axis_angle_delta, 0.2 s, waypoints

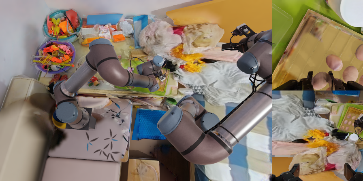R 376 -474 598, 46 4 -89, -3 100 3, 88. L 414 -114 64, 0 0 -100, 28 -96 0, 34. Camera -154 8 1295, 34 2 -94, 7 -100 1

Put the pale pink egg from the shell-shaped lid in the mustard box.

right gripper: 8.8
left position: 0.0 0.0 0.0; rotation: 0.83 0.37 -0.41 0.1; gripper: 5.2
